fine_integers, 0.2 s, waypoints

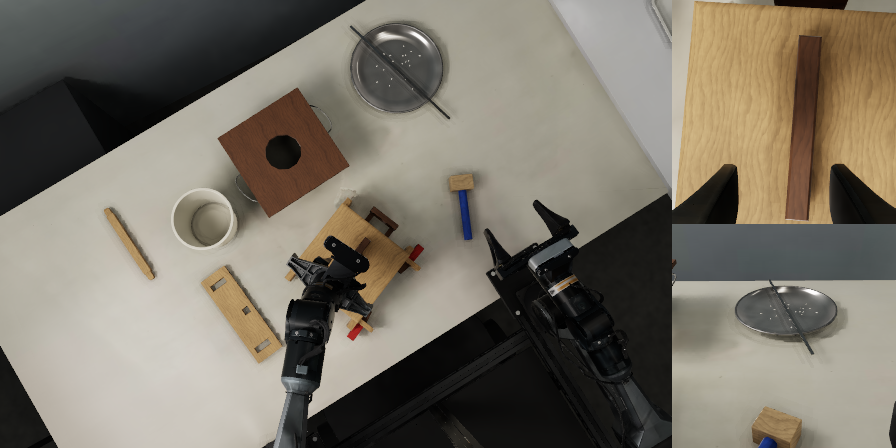R 177 -296 172, 97 -1 -26, -2 -100 -4, 100. L 266 30 178, 20 -33 -92, -90 -43 -4, 41. Camera 247 52 1331, 8 -5 -100, -52 -86 0
17688,-29590,17166,-24793,609,-19005,9980,26581,3032,17757,24575,-15699,5239,4097

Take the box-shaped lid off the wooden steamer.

17689,-29590,17166,-24794,609,-19006,9980,26527,1696,17669,24217,-16118,4615,4011
